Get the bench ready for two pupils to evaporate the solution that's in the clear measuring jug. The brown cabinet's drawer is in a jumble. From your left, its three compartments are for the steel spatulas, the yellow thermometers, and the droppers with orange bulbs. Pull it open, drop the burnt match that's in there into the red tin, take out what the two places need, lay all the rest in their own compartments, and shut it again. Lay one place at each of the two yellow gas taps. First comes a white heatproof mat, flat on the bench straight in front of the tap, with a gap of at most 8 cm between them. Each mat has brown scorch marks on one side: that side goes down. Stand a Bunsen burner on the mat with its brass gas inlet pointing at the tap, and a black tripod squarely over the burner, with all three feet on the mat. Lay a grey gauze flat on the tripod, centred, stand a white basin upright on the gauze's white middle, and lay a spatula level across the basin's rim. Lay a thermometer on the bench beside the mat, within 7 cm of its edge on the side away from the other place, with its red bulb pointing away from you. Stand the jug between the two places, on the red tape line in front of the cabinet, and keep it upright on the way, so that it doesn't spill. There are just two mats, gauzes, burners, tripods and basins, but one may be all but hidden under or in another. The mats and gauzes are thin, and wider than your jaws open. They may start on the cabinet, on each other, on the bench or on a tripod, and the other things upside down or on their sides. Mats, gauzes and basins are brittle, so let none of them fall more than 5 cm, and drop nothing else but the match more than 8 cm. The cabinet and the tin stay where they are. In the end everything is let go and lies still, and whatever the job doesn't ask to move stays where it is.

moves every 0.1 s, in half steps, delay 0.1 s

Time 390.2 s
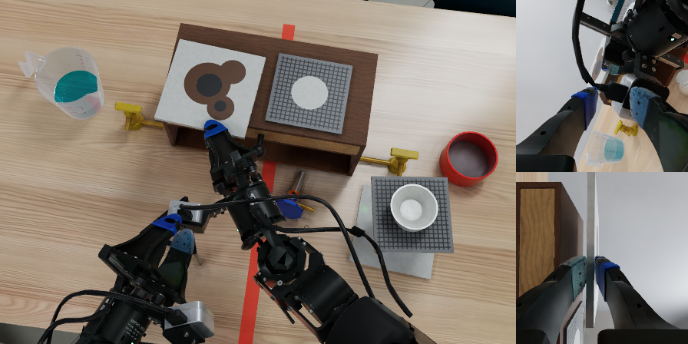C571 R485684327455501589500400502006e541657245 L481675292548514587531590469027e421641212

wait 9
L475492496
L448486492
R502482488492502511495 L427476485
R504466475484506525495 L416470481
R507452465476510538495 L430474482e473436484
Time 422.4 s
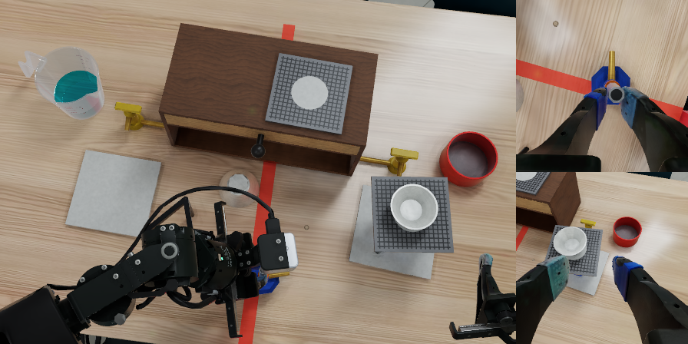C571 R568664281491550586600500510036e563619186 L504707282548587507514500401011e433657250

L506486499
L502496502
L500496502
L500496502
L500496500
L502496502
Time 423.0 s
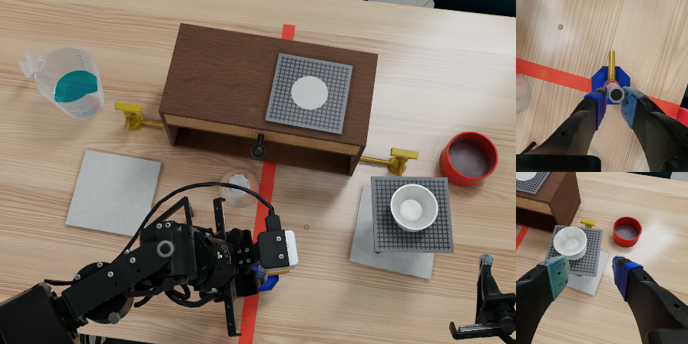C571 R568664281491550586600500510036e563619186 L504706282549587507513500401011e432657250

hold
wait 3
L481466511500488500490
L463434522500476500490
L445406537504466499490
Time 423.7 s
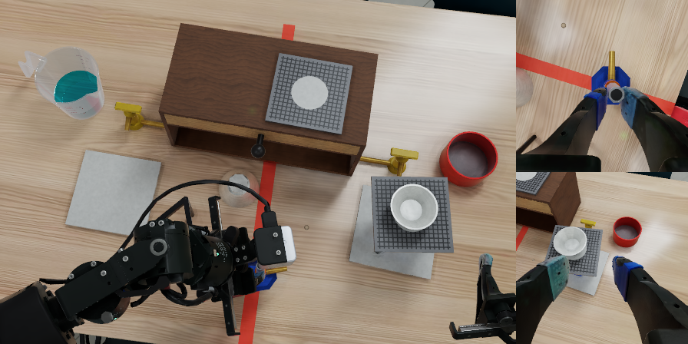C571 R568664281491550586600500510036e563619186 L501699284548587511522500402011e429656250

L435394540502458500490
L422412548504450499490
L414434556504446499490
L401470554500442502490
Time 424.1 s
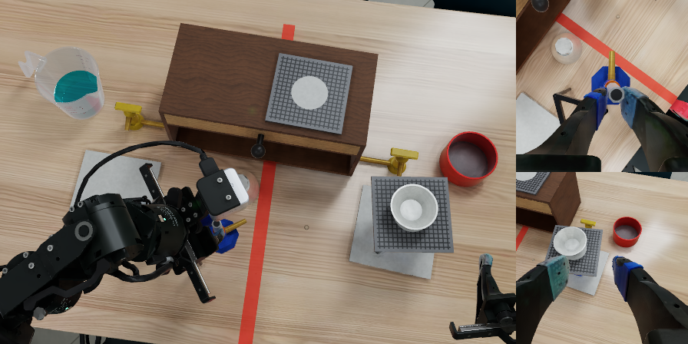C571 R568664281491550586600500510036e563619186 L485681294542587527554500416011e421651248

L401490556502440500490e455464481
L401514552500440500490e462468478
L397528556501442504490
L402566549496444503490
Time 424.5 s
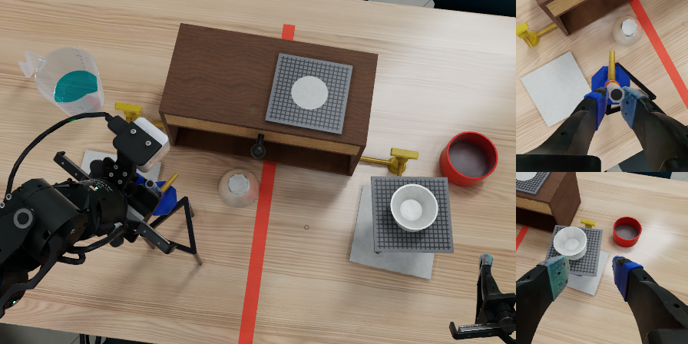C571 R568664281491550586600500510036e563619186 L466682305528586543584500446011e416647244

L408594547498448502490
L418616535496452503490
L426620530494458503490
L452602514494474503490
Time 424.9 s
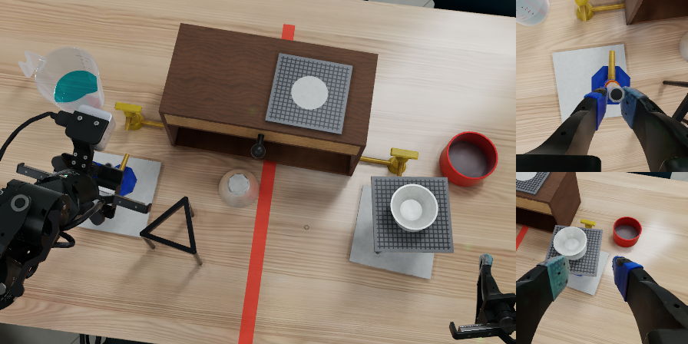C571 R568664281491550586600500510036e563619186 L450701314512586549597499477011e419650241

L476582504496490503490
L496550501
L495532497
L496516501500500502526
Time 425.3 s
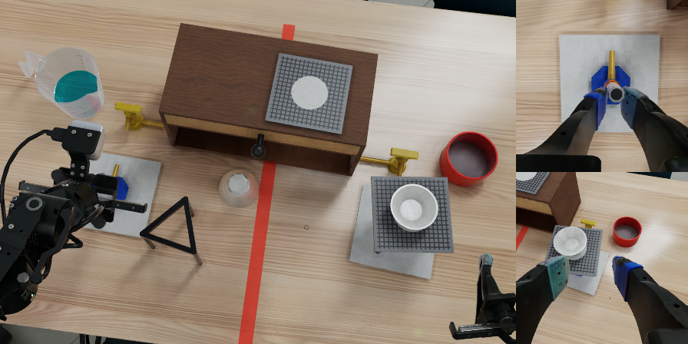C571 R568664281491550586600500510036e563619186 L447713315510587549598500481011e422653241

L498508500500500500526
L500504498500502500518
L497504496
L497504496
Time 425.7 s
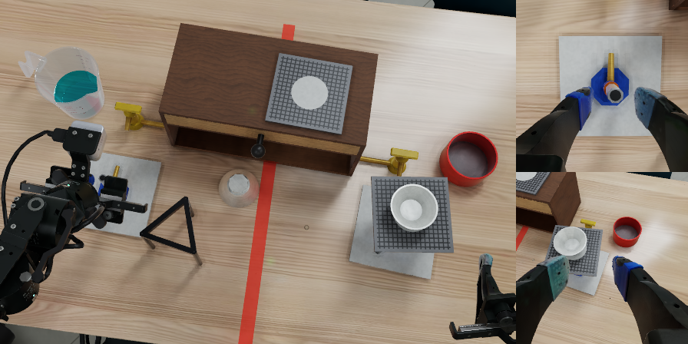C571 R568664281491550586600500510036e563619186 L448713315510586549598499481035e423653241

L498504498
L498504498
L495480483
L493452471
L493442471
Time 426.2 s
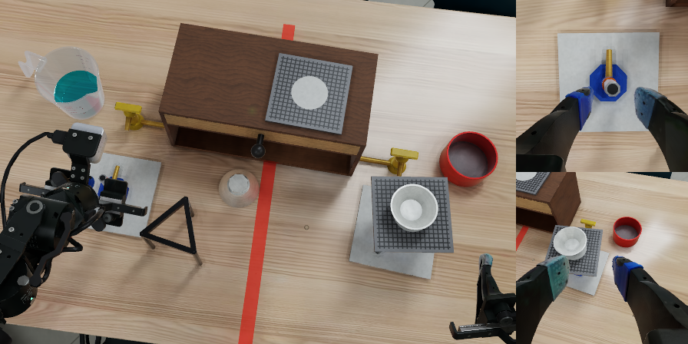C571 R568664281491550586600500510036e563619186 L447710312510587548598500480035e421651239

L496446476
L500470486
L501488496
L502496498
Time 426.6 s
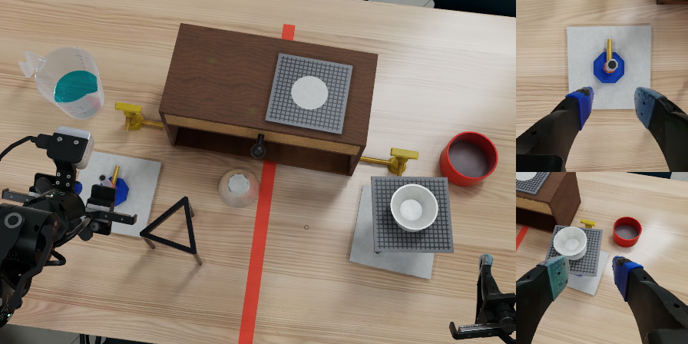C571 R568664281491550586600500510036e563619186 L447703309510586549598500480035e417648236

hold
hold
hold
hold
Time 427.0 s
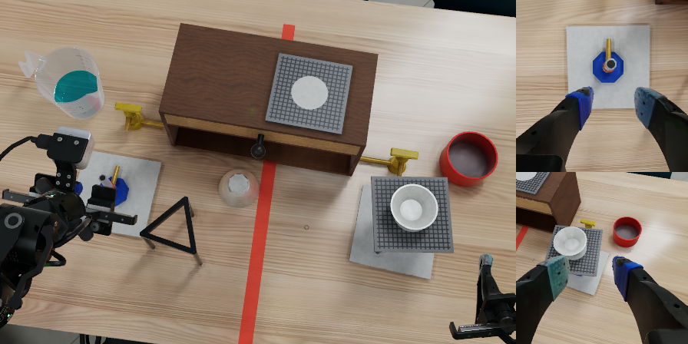C571 R568664281491550586600500510036e563619186 L447703309510586549598500480035e417647234

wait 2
L479478485516496498500
L461454470532492495500
L491460443542496494500
L533472428551500492500
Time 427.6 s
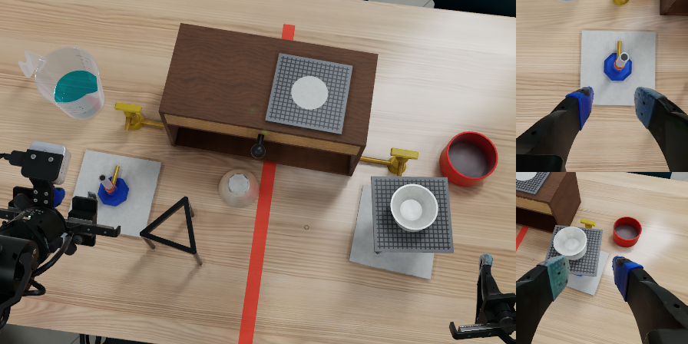C571 R568664281491550586600500510036e563619186 L442695305510573568599502484035e416643223

L568496415549506490495
L582510414547512491495
L590548427535514489500
L592584437523514490500
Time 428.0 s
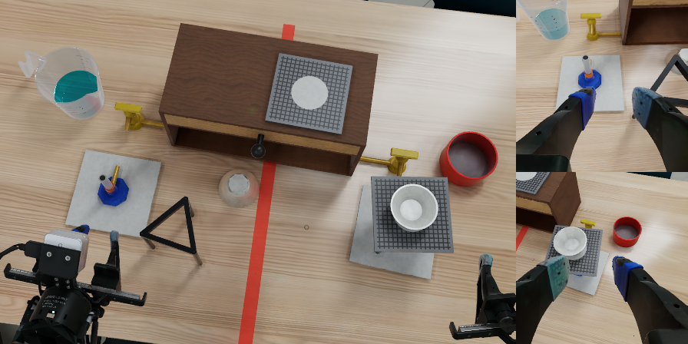C571 R568664281491550586600500510036e563619186 L457696290519544588598502478031e425642208

L592596451521514493500
L590598456519512493500
L573584462511510494500
L558566471507510495500
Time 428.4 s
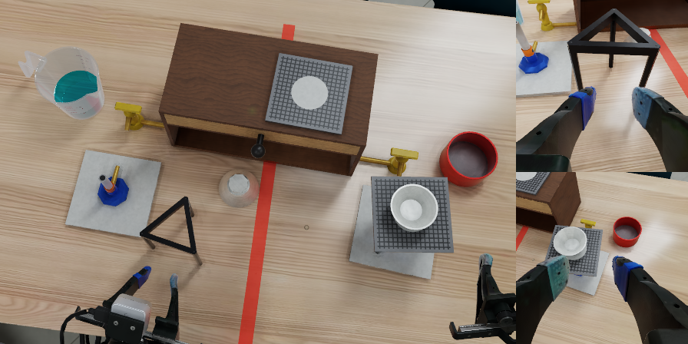C571 R568664281491550586600500510036e563619186 L474712281527528592596500472031e438651210

L530534485504506497500
L513516492
L510500496
L510500496
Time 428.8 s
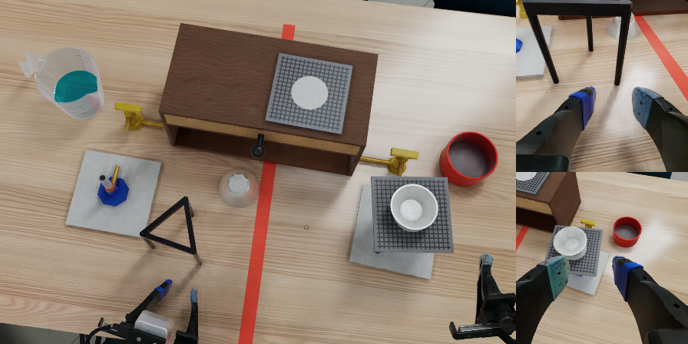C571 R568664281491550586600500510036e563619186 L476717280529527592595501470031e443655214

L510500498
L510500498
L506500499
hold
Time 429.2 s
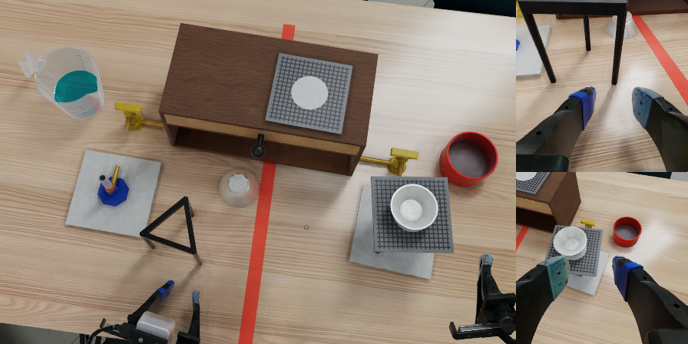C571 R568664281491550586600500510036e563619186 L477717280530527592595500469031e444655215

hold
L514508524502502500500
L526514549
L527514557
L519514546
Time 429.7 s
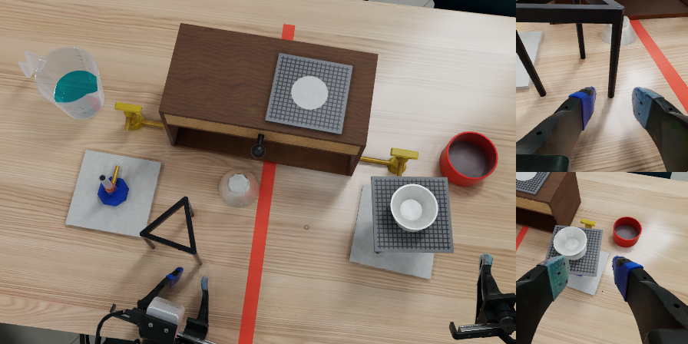C571 R568664281491550586600500510036e563619186 L481718287531525592595500468031e446658219

L507512521498500502469
L501504506498500502469
L500504498498500500485
L500504498498500500494
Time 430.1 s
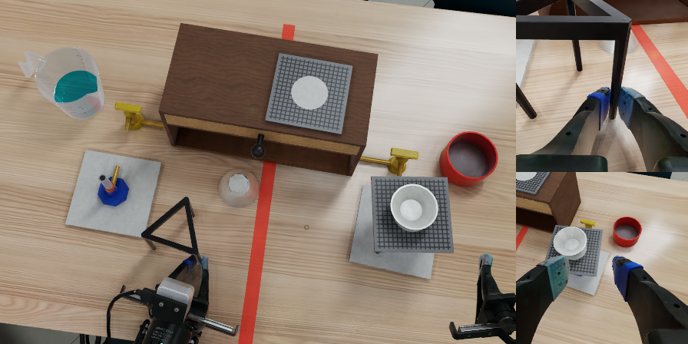C571 R568664281491550586600500510036e563619186 L483719291531525592595500468007e448659222

L500502498498500500494
L499504496498500500494
L498480498
L500458500
L500444500
